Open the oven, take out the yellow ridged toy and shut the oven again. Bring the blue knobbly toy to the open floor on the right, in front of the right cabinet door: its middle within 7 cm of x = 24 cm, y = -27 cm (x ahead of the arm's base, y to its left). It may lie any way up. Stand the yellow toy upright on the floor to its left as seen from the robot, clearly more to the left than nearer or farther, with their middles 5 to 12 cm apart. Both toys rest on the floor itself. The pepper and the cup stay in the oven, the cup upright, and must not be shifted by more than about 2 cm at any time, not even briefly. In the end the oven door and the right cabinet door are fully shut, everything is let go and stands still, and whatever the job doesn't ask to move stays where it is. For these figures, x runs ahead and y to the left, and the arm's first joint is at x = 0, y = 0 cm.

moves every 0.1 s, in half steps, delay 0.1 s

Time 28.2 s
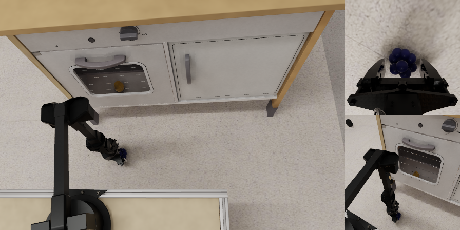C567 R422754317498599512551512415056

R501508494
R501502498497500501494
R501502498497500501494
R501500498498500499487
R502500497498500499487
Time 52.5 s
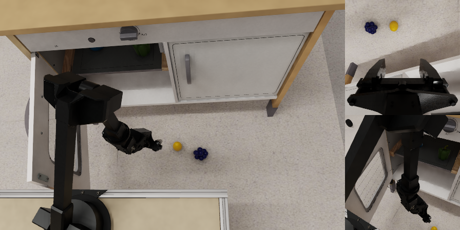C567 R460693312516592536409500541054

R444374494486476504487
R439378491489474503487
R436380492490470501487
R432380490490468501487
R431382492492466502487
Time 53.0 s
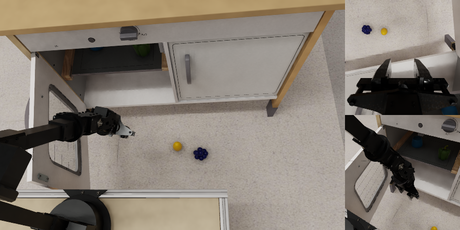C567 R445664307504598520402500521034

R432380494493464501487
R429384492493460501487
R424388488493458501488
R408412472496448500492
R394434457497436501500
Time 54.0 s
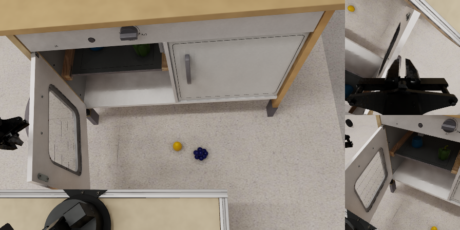C567 R402632290494600508422500438009

R487580482497486498500
R501548489
R503520490
R500504496
R500504496
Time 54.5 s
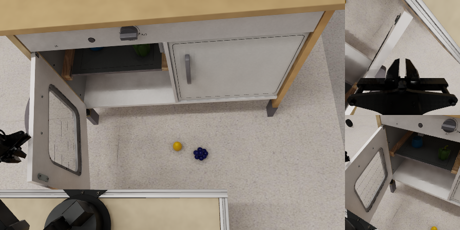C567 R399643288494600506427500431009

R500504496
R500504496
R500504496
hold
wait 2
R529500502500516500500
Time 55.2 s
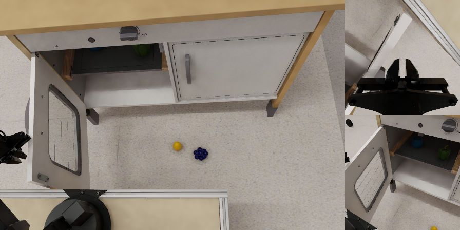C567 R399643287494600506428499431009

R560500504498530499500
R592498515500554500500
R614496525503572499500
R621498533504582500500
R616498542506584501500
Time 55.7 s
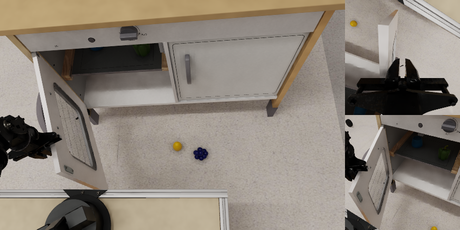C567 R416644291495600508408499461009

R616498560521578503500
R616496571537572500500
R612496583540560497500
R608498594541548493500
R600502608542536491500
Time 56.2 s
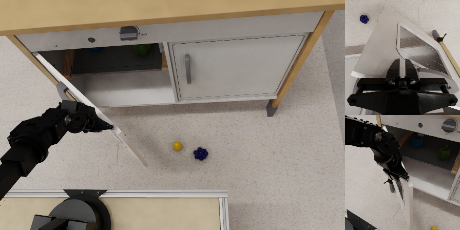C567 R443644307505594533402499518008

R587506615538524489500
R568512609533514491500
R554514605531508490500
R540512593525504491500
R531512588521502496500
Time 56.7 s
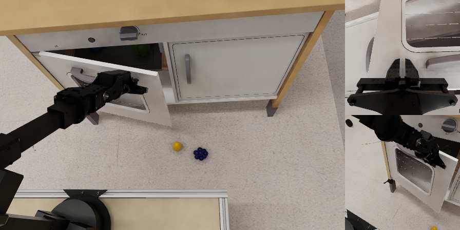C567 R460646334519578559405500530008

R521508569511500497500
R516504553
R510498540
R505496537502500501500
R503496523
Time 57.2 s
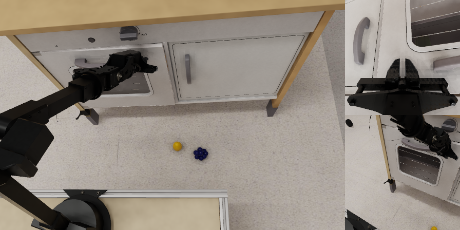C567 R464648348521573565405499531008

R503496511
R502496505
R502496505
R502494508
R502494508
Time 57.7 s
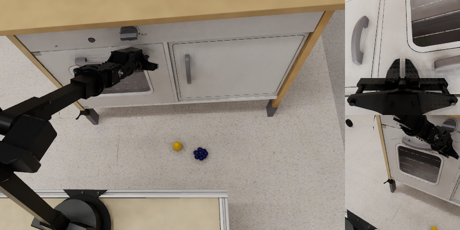C567 R464648349520573565405499531008

R502498505
hold
hold
R501496503
hold
R501496503
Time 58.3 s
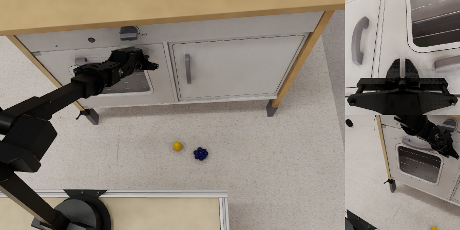C567 R464648349520574564405499531008

hold
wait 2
R501498478
R501498453500504500500
R501494432486506504540
R503488421475508509540
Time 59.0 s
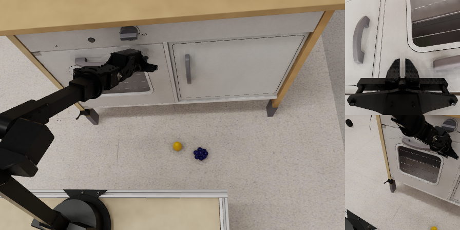C567 R464647347520573565405499531015

R504486422472510510534
R502486426472510510515
R502494451483506506506
R505500475495504502500
R501506482
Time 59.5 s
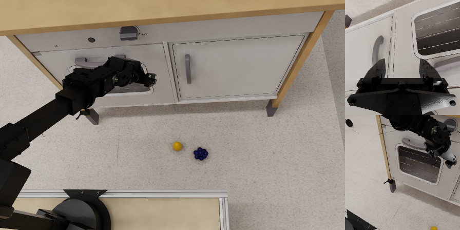C567 R464643335518584551406499535055

R500506484
R500506484
R500506484
R500504491
R500502496
R498502495
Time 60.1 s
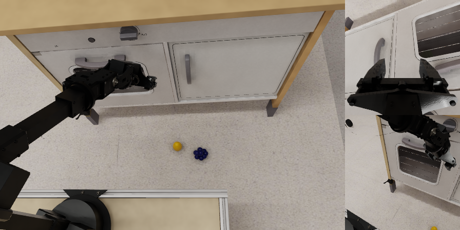C567 R464644333519585550407500536055

R500502496
hold
hold
hold
hold
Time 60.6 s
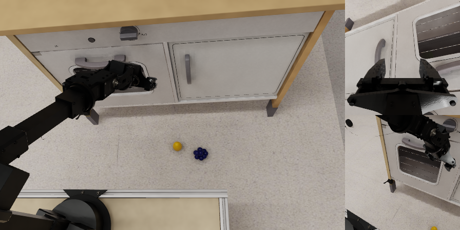C567 R464644333519585549407500536055

hold
hold
hold
hold
hold
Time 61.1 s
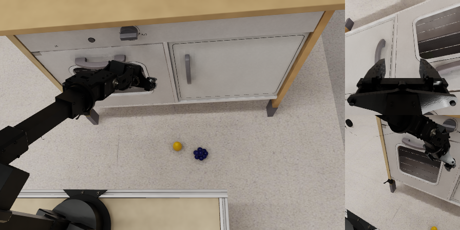C567 R464644333519585549407500536055

hold
hold
hold
hold
hold
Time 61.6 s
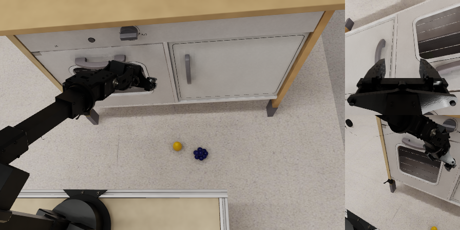C567 R464644333519585549407500536055

done
